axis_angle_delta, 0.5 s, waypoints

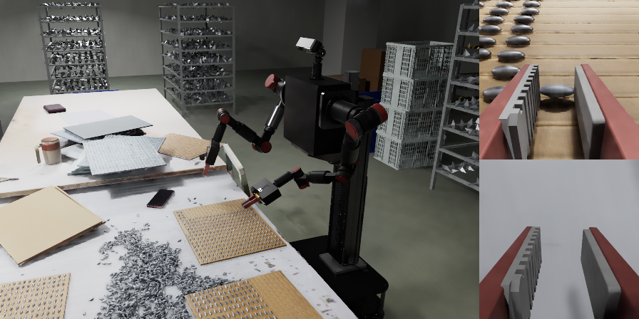R 432 -294 104, 33 -11 -94, -30 -95 0, 21. L 313 -35 20, 90 4 -44, 5 -100 1, 18. Camera 938 1617 888, -32 -88 -34, -94 34 0

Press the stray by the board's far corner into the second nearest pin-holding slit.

right gripper: 2.1
left position: 0.1 0.2 0.0; rotation: 0.59 -0.79 0.17 0.4; gripper: 1.5
